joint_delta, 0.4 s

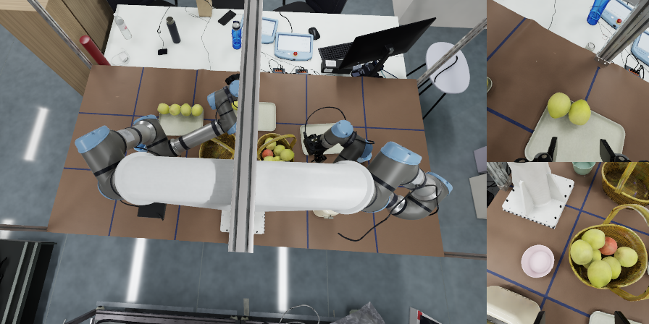R joints 45 -95 146 -93 129 -50, 276 -337 310, -6 22 -97, 93 36 3, 87. L joints -42 -147 -88 -87 -98 -90, 628 43 260, 40 -3 -92, 39 -90 20, 60. Camera -171 -12 1587, 29 2 -96, 5 -100 0

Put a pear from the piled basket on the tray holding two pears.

R501500500500500500501 L586596432358533706499
